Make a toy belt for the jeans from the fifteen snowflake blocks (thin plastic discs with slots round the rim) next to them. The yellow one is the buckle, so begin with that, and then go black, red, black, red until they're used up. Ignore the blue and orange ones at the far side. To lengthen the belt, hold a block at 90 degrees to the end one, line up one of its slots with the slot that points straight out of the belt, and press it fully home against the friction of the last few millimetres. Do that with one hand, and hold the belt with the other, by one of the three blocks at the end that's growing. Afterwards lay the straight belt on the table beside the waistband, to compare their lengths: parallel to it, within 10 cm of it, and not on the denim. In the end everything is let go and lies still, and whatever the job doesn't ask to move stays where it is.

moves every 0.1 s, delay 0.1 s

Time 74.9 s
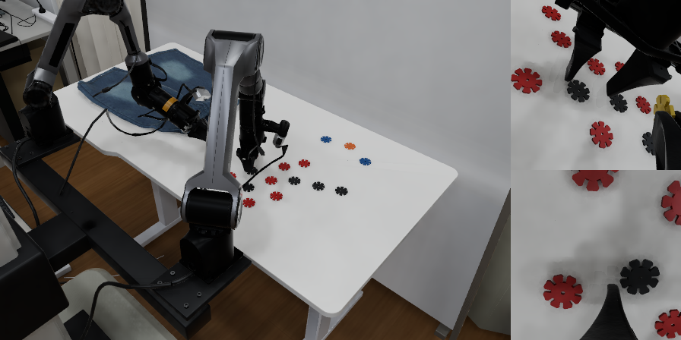C541 R497692477500600499477499403050 L475674477580540456482446418002

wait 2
R500508500501501500500
R500517500502501499500
R500519500
R499518497
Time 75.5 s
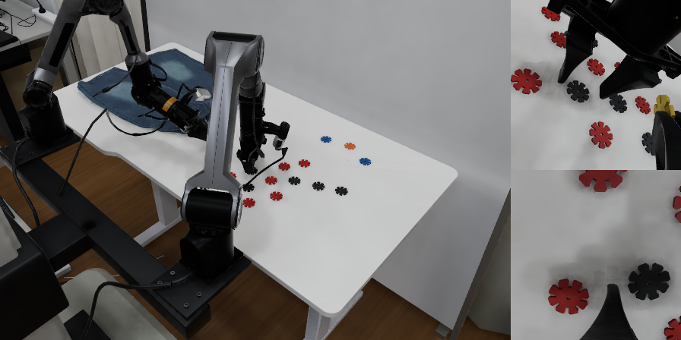C541 R497695478500600501476501403050 L475674477580540456482446418002

R499515495
R499513494
R499507494
R499502495
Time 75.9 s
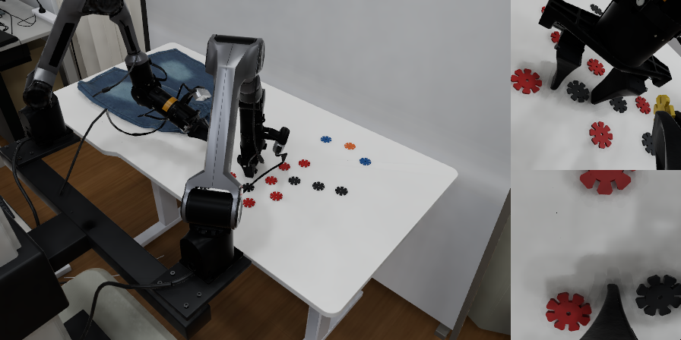C541 R498699478501600502475502403050 L475674477580540456482446418002

R499502495498500500460
R499503495498500500460
R499503495499500501466
R499502496499500501470
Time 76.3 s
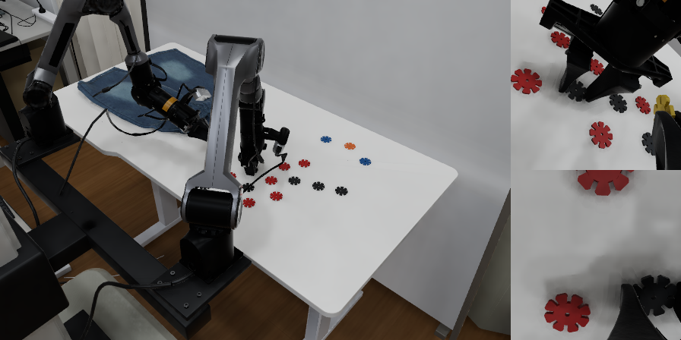C541 R498699478501600501475502403031 L475674477580540456482446418002

R499502496499500500470
R498502496499500500470
R499495496
R500488497
R501473494499501501490 L503500494506504498499
R502458491499502502490 L506500488511509496499
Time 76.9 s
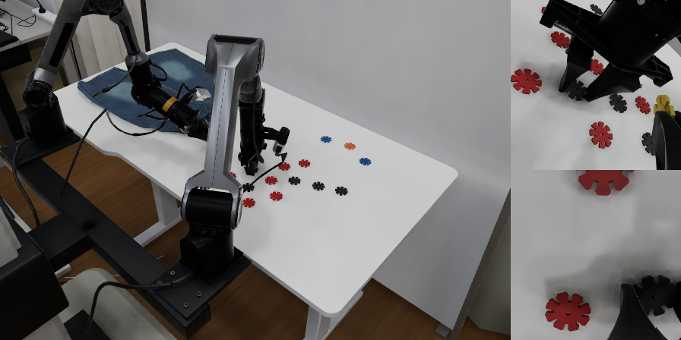C541 R498697478501600502475502403031 L475674477580540456482446418002

R506455466500510507490 L511500478520516493499
R511459442501518513490 L515499471528522490499
R509469423502526516490 L516499467532525487499
R504475420505531516490 L516499467534526486499
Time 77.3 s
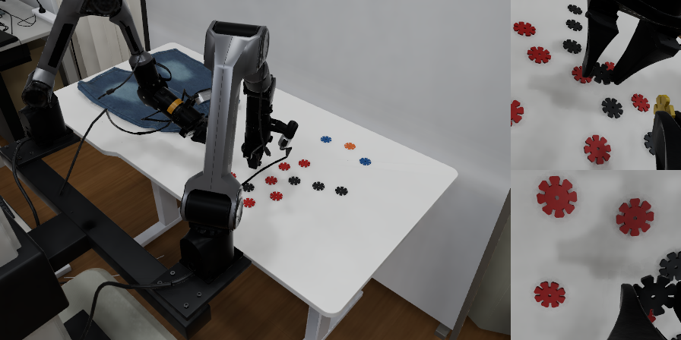C541 R500684466493600502463499407031 L479674470575543450463466414002

R489480449506525512490 L512499474527520488499
R478483479505517507490 L509499482520514491499
R476486502504509503490 L506500491512508495499
R480489510502505502490 L504500496507504498499
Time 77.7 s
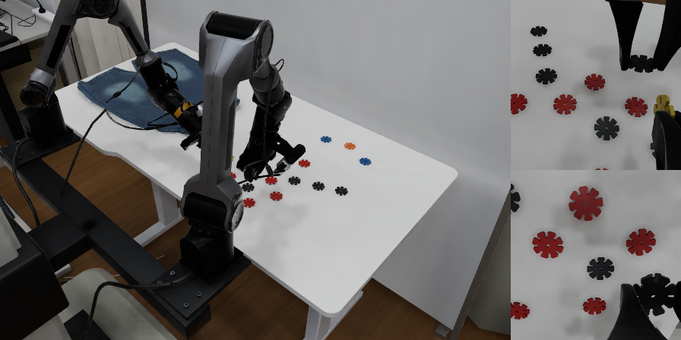C541 R497678450483598509441497419031 L482673462569547446441494419002

R484493509501503501490 L503500499504501499499
R488493509 L502500499
R493494508 L502500499
R497494507 L503500499
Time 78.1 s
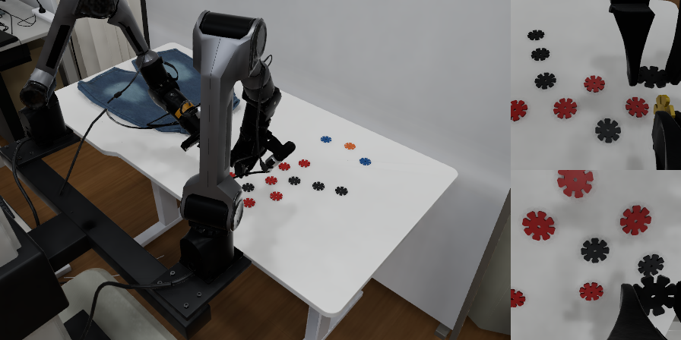C541 R492677452482598510439497421031 L482673462569548446439498421002

R499495505 L502500500
R500495504 L503499501
R500495504 L502499501
R500495504
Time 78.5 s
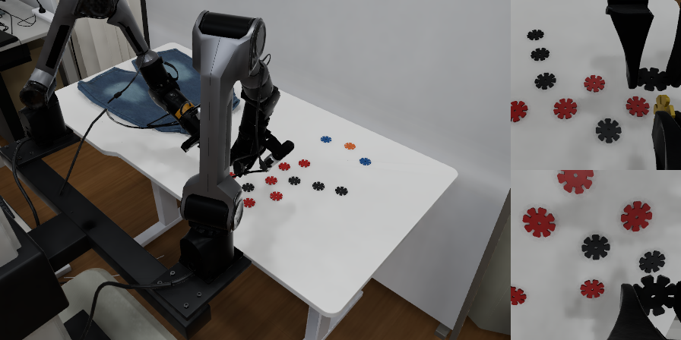C541 R492676452482598510438497421031 L482674461569549446439499421002

R500495503
R499497502
hold
hold
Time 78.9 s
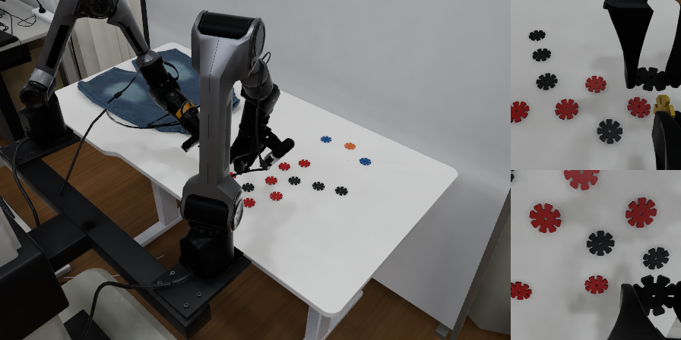C541 R492675453483598511438498421031 L482674461569549447439499421002

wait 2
R499500501
R498500502
R498500503
R497500503
R497501503
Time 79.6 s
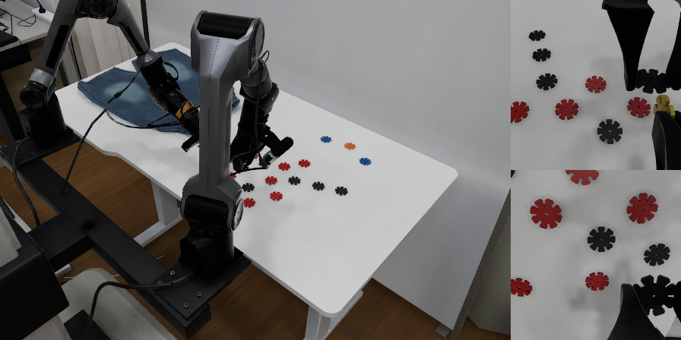C541 R492675454483598512438498421031 L482673461569549447439499421002

R497501503
R497502502
R497502501
R497503500
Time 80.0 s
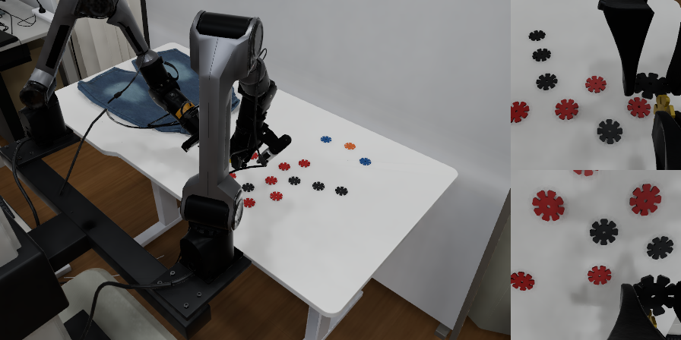C541 R491674456482598513438499422031 L482673461569549447439499421002

R497503501
R497502502
R497502502
R497503502
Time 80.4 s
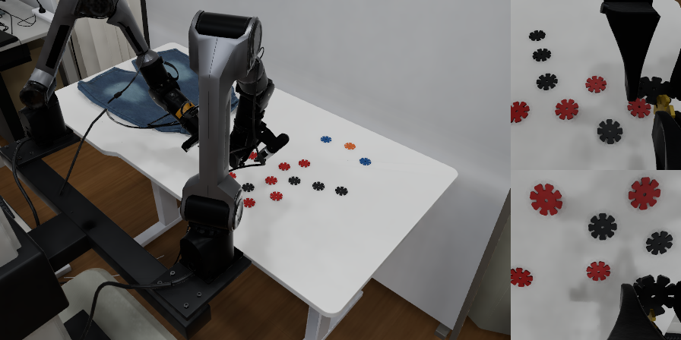C541 R489674456482598512438499422031 L483673461569549447439499420002

R496502503
R496502502
R496502502
R497502502
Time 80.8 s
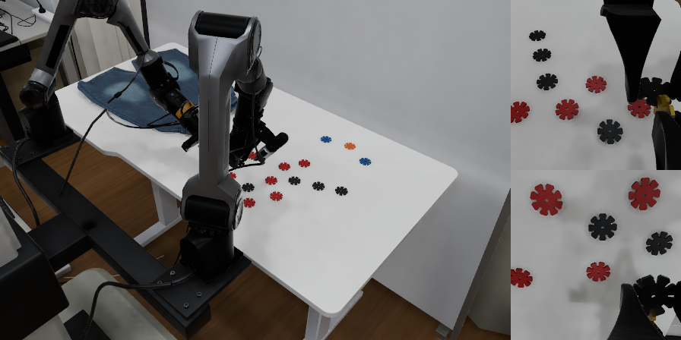C541 R489674456483598512438499422031 L483673461569549447439499420002

R497502502
R497502502
R497502502
R497502502
R497501501
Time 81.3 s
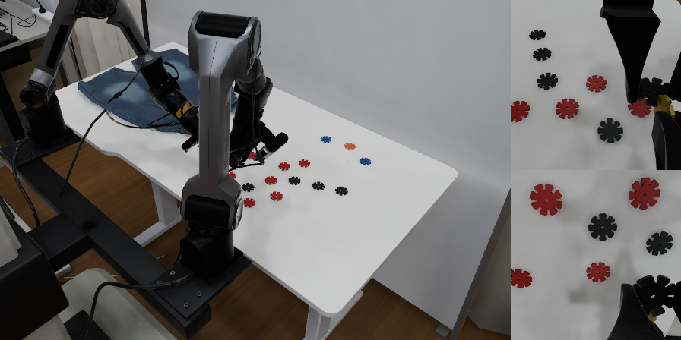C541 R489674457483598511438498422031 L482674462569549447439499420002

R498501501
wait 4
R497498504502501501490 L502498499
R495497508503501502490 L503496499499501499499
R490493514505502503490 L505493495499502497499
R486490520506502504490 L508490491499503496499
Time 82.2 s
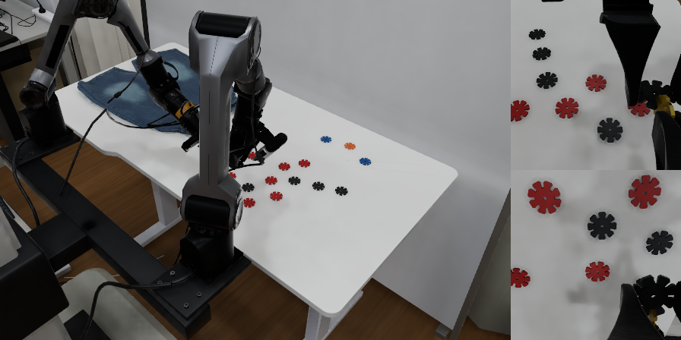C541 R488675457483598511438498421031 L482674462569550447439499421002

R483487524508502504490 L510487487498503495499
R480484527509501505490 L511484484498504494499
R482484525509501504490 L511484484498504494499
R483484523508501504490 L511485484498503494499
